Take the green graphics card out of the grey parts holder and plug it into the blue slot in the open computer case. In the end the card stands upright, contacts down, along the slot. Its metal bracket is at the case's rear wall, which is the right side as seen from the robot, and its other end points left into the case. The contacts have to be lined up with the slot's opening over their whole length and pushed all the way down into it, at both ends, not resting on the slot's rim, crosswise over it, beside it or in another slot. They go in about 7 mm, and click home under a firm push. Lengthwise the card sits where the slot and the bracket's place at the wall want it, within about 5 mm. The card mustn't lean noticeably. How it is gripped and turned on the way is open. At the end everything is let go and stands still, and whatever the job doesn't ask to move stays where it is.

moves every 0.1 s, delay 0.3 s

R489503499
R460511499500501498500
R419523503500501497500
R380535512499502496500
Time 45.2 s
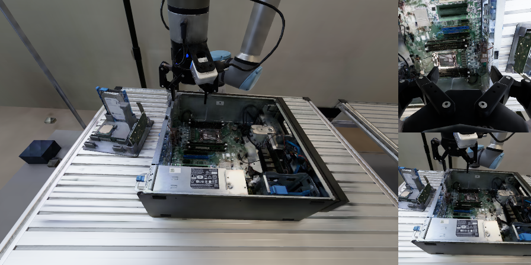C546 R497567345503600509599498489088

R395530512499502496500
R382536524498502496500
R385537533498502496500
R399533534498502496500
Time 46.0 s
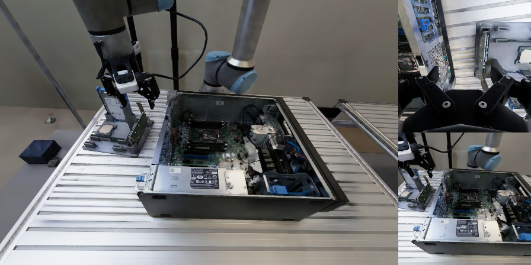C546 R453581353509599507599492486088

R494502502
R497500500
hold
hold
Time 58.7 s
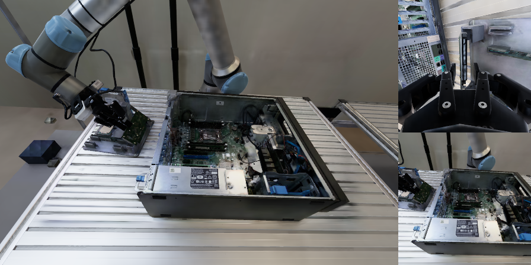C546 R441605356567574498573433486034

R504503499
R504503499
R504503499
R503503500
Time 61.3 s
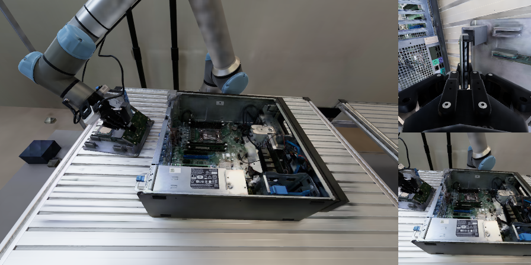C546 R445609356567574498573433487014

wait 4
R503491500
R505482500
R509468500500500503490
R512456499500500505490
R515449497500499513490
R517445496500499520490
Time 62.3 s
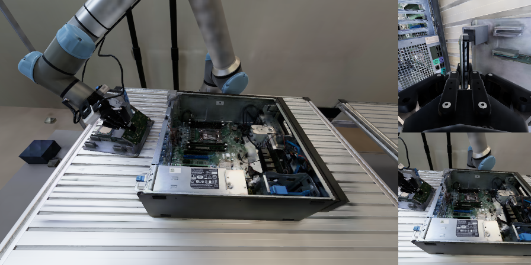C546 R445607356567574498573433487014

R520444494500499526490
R521444493500499530490
R522445492500499532490
R522445491500499533490
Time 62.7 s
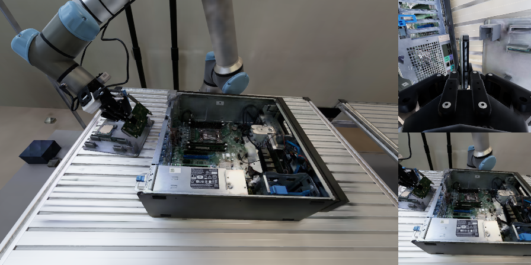C546 R449595355558581498580442487014

R522445491500499533490
R522445491500499533490
R522444491500499533490
R523444491500499533490
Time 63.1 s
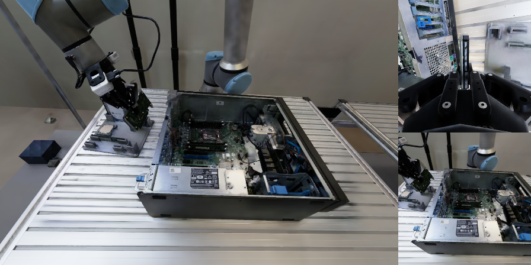C546 R454582353535594499593465488014

R517457493500499525490
R512470495500499517490
R507482497500500510490
R504490499500500505490
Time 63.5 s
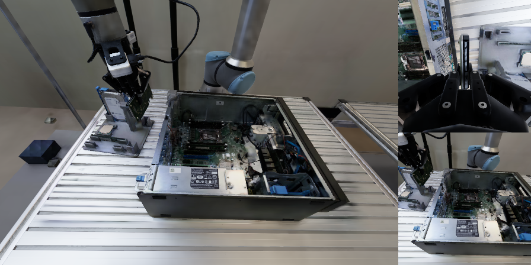C546 R459570351509600500599491488014

R502495500
R502497500
R501498500
hold
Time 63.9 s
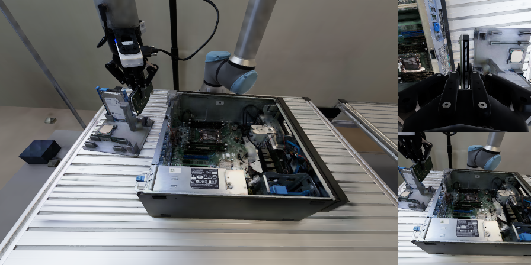C546 R460566350501600500599499489014

hold
hold
hold
R501500499500498500490
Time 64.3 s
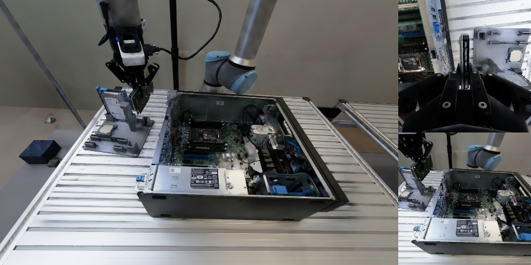C546 R461565350500600500599500489014

R506500496500493500490
R514500492500486500490
R523500486500477500490
R533500481500468500490
R542500477500459500490
R550500475500452500490
R557500473499446500490
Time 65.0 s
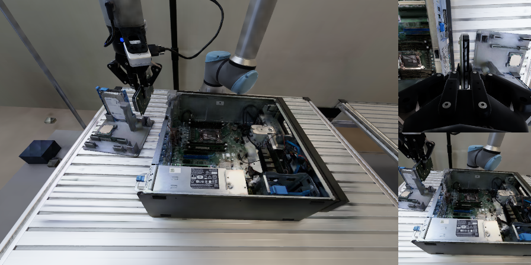C546 R464565348500600500600500502014

R563500473499441500490
R567500474499438500490
R569500476499437500490
R570500479499437500490
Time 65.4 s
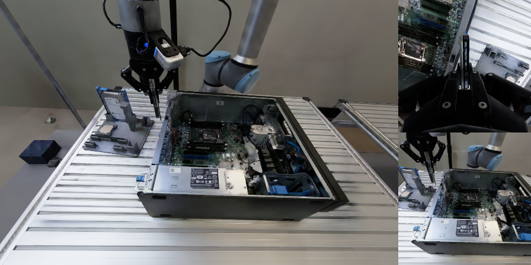C546 R477565342500600500591500542014

R568500482499439500490
R565500485499443501490
R559500488499448501490
R552500491499455501490
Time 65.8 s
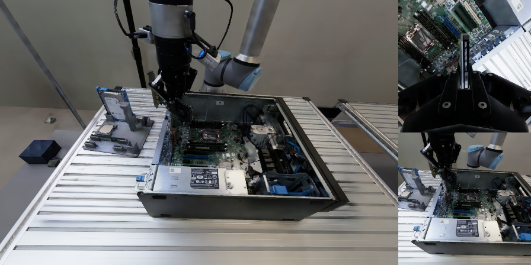C546 R493565336500600499558501582014

R542500494500463500490
R531500496500473500490
R520500498500482500490
R512500499500490500490
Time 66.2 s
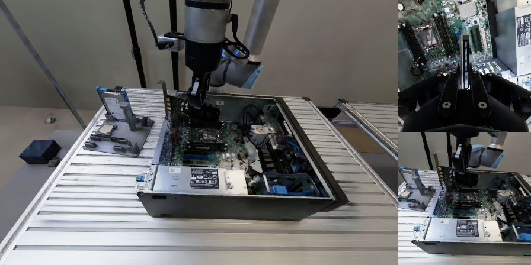C546 R507565333500600498519502598014

R506500500500495500490
R503500500
hold
hold
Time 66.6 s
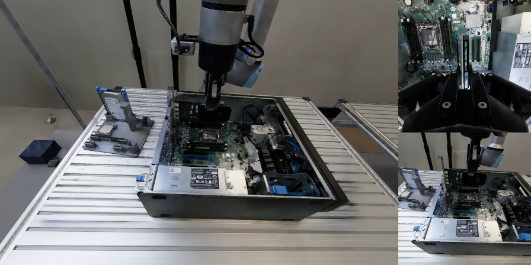C546 R511565332500600498505502600014

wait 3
R500506500
R500512500
R499518500
R499522499
R498524499
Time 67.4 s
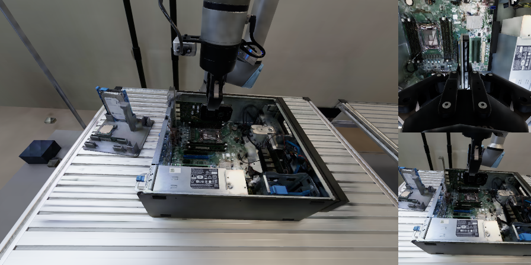C546 R512565332500600498504502600014

R498525499
R498525499
R498521500
R498521500
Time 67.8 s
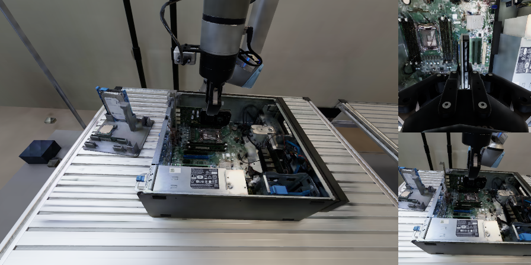C546 R512570332500600498504502600014

R498521500
R498523500
R498524499
R498525499
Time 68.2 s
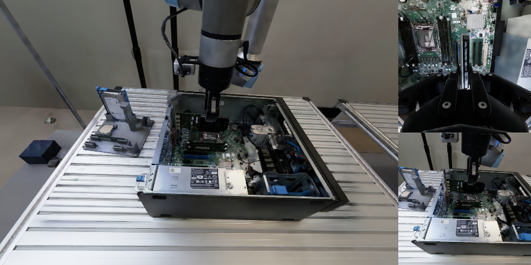C546 R511575332500600498504502600014

R498525499
R498526500
R498521500
R498521500
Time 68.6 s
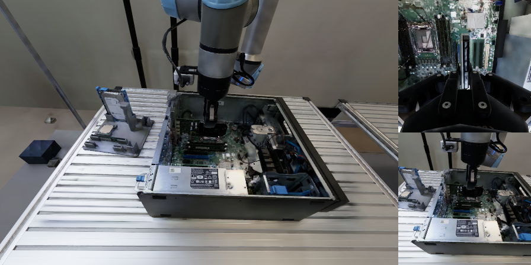C546 R511581332500600498504502600014

R498521500
R498523500
R498524499
R498524499
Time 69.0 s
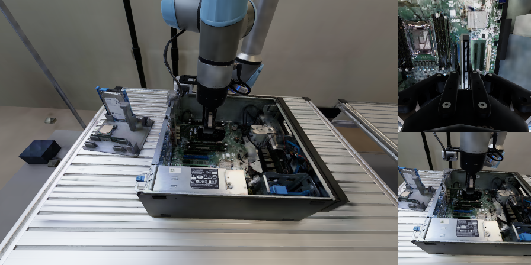C546 R511586332500600498504502600014

R498523499
R498522500
R499520500
R499519500
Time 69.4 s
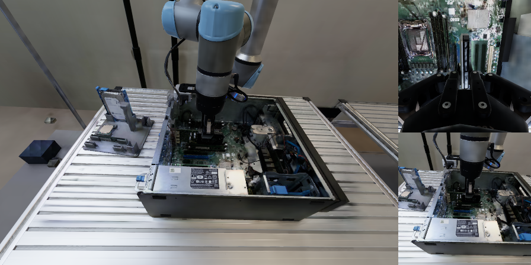C546 R511592332500600498504502600014

R499517500
R499516500
R498514500
R498513500
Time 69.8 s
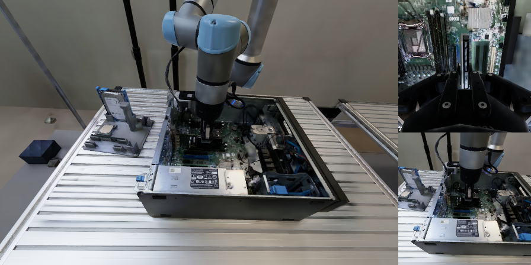C546 R511596332500600498504502600014

R498512499
R498511499
R498509499
R497508500
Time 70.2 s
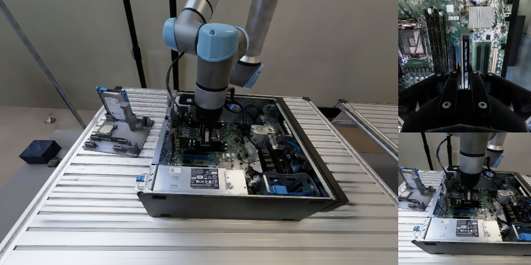C546 R510600332500600498504502600014

R497507500
R496506500
R496506500
R496505500
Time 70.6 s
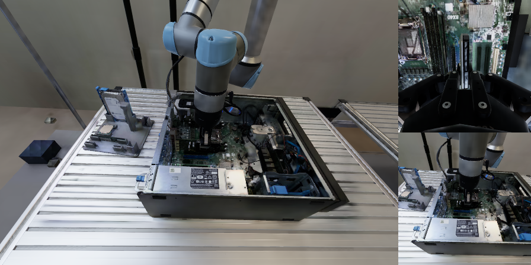C546 R510602332500600498504502600014

R496505500
R497504500
R497504499
R496503499
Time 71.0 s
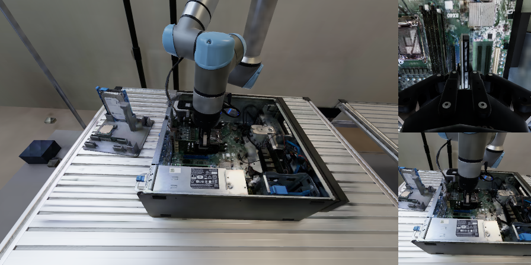C546 R509603332500600498504502600014

R496503499
R495503500
R495503500
R495503500
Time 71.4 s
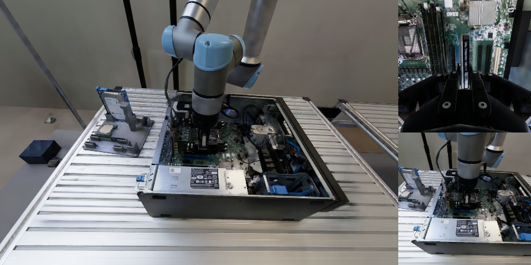C546 R509604332500600498504502600014

R496503500
R496503500
R496502500
R496502500
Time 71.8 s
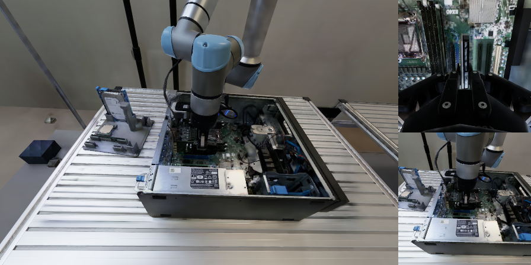C546 R508604332500600498504502600014

R497502500
R498501500
hold
hold
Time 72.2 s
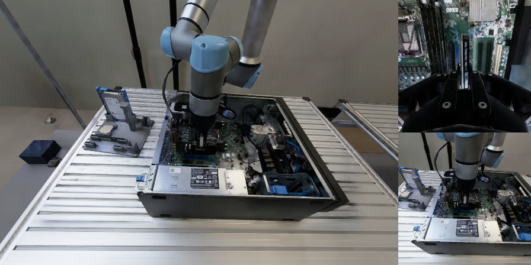C546 R507604332500600498504502600014

hold
R498502499
R497502499
R496503499
R495503499500499501490
R496502499
R497503499
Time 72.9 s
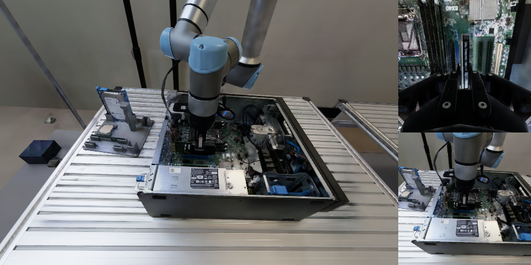C546 R506605332500600498504502600014

R498503499
R499504500
R500505500
R500504500
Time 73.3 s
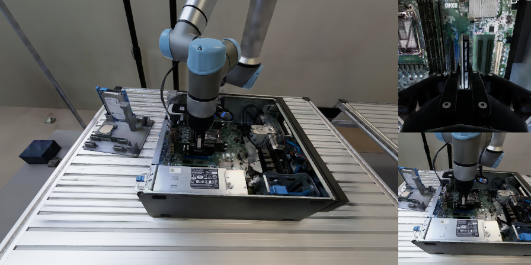C546 R506606332500600498503502600014

R500504500
R500503500
R500503500
R500503500
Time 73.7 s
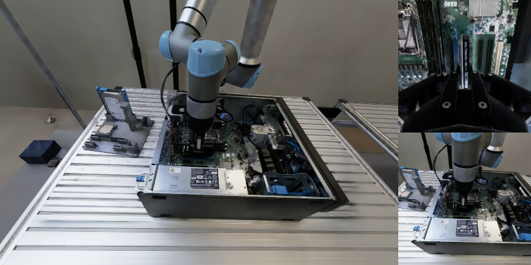C546 R505607332500600498503502600014

R500503500
R500503501
R501504501
R501504501
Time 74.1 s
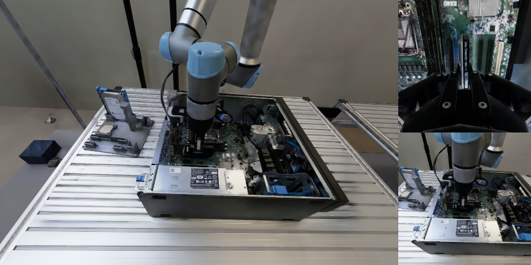C546 R505607332499600498503502600014

R501504501
R501505501
R501504500
R501503500
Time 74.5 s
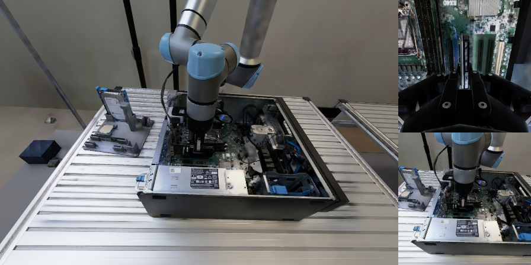C546 R505608332499600498503502600014

hold
hold
hold
R500501500500500500520
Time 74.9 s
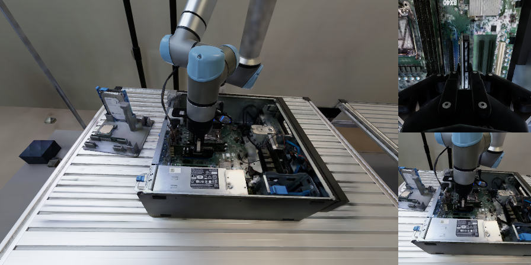C546 R505609332499600498503502600014

R500501500500500500520
R500501500500500500520
R501501500500500500520
R501500501500500500514
hold
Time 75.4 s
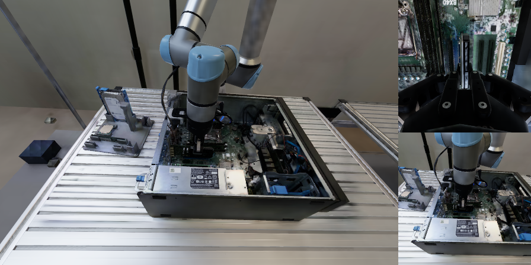C546 R505609332499600498503502600017

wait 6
R500486500
R500471500
R500450499
R499434499
R499422499
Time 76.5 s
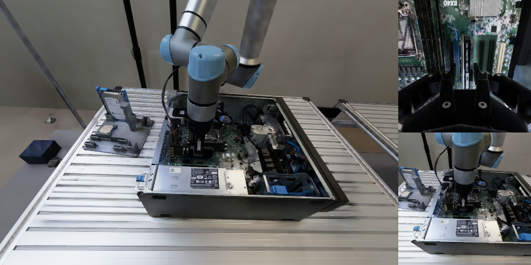C546 R506608332499600498503502600034

R500415500
R500412500
R500410501
R500431501
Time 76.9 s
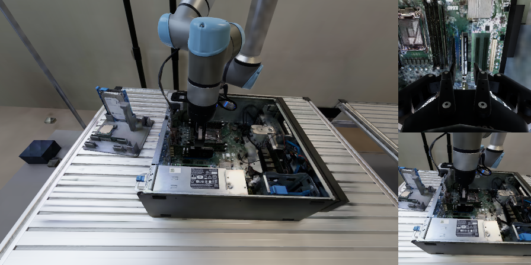C546 R505592332499600498503502600034

R500453501
R500473501
R500486500
R499493500
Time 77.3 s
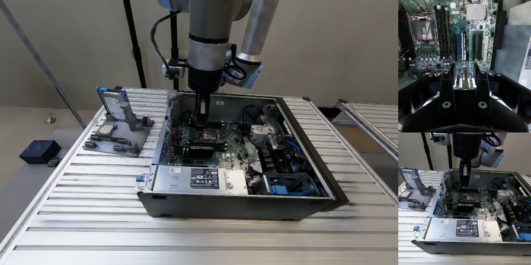C546 R506573332499600498503502600034

R499497499
hold
hold
hold
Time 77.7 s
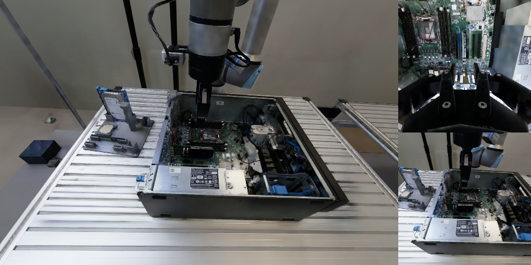C546 R506569332499600498503502600034

hold
hold
hold
hold
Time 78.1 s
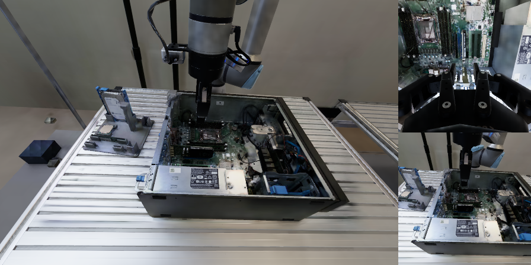C546 R505569332499600498503502600034

hold
hold
hold
hold
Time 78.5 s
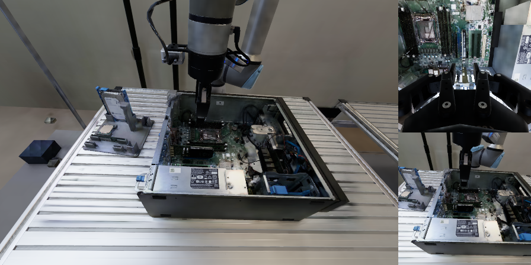C546 R505569332499600498503502600034

hold
hold
hold
hold
